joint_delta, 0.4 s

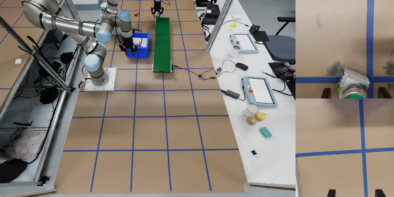R joints 85 -122 132 -101 -91 -91, 274 -269 206, -1 0 -100, 100 -7 -1, 49. L joints -64 -107 -114 -49 89 -64, 522 483 59, -1 1 -100, 100 1 -1, 56. Camera 429 -1117 995, -1 49 -87, 100 0 -2

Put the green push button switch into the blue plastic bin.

R500500500500500500501 L500499499502500500460
